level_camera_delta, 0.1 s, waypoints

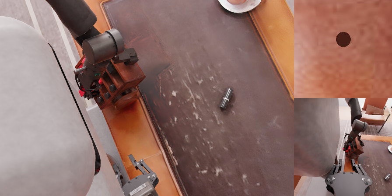R -46 753 14, -47 42 78, 86 0 52, 31. L -182 1011 231, -32 93 -19, 50 -1 -87, 20. Camera 1124, 0 98 20, 100 0 0

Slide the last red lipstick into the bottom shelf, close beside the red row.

R500500500500500500501 L510508508500500498480
